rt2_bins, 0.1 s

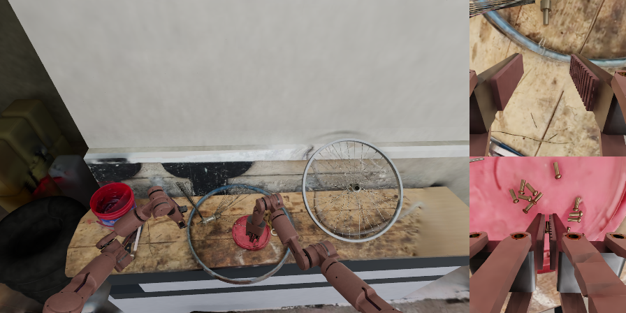R 485 -106 19, 4 2 -100, -39 -92 -4, 4. L 508 235 129, 20 -16 -97, -88 -46 -11, 45. Camera -91 -6 1190, 70 1 -71, 4 -100 3

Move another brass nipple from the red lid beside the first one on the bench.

0 127 128 134 128 128 128 255 128 128 128 128 128 128 111
